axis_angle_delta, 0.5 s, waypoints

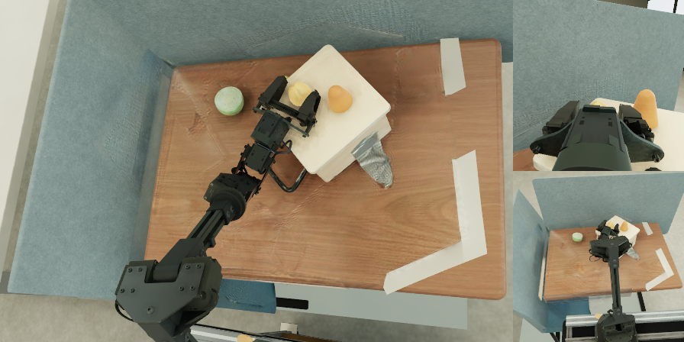R 446 -13 122, 93 -36 -1, -36 -93 0, 46. Camera 163 -243 784, 22 38 -90, 14 -92 -35

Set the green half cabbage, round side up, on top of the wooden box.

position: -2.1 2.0 2.1; rotation: 0.69 -0.46 0.56 2.2; gripper: 4.8
